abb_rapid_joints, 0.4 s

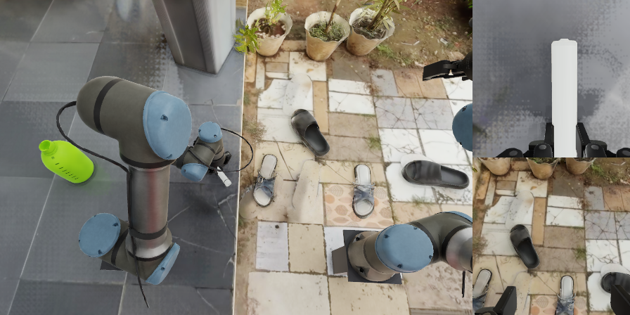R joints -72 -54 -111 -79 82 14, 375 -462 712, 48 -1 -88, 2 -100 2, 87. L joints -110 -123 -135 -14 89 -59, 336 135 161, -1 0 -100, 63 -77 -1, 22. Camera -114 0 1269, 42 5 -91, 5 -100 -3
T_ROB_R: MoveAbsJ [-72.4,-54.4,-110.6,-78.6,82.3,14.0], vmax, fine, tool0;
T_ROB_R: g_MoveTo 87.1;
T_ROB_L: MoveAbsJ [-109.9,-122.6,-134.9,-14.4,89.4,-59.1], vmax, fine, tool0;
T_ROB_L: g_MoveTo 22.0;

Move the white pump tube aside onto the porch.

T_ROB_L: MoveAbsJ [-109.9,-120.1,-135.0,-16.8,89.4,-59.1], vmax, fine, tool0;
T_ROB_L: g_MoveTo 0.0;
